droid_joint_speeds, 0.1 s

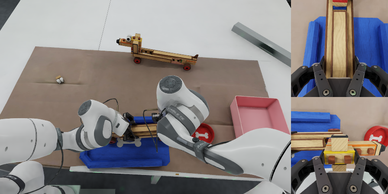R joints 44 -15 -1 -132 -8 116 42, 345 -100 180, 8 -9 -99, 11 -99 10, 64. L joints -76 -13 27 -154 -54 163 87, 329 47 70, 7 -55 -83, -99 -12 0, 64. Camera 0 -1 975, 51 1 -86, 6 -100 2

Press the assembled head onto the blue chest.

[0.00, 0.11, -0.03, 0.13, 0.06, -0.11, -0.06, 0.72, 0.00, 0.00, 0.00, 0.00, 0.00, 0.00, 0.00, 0.73]
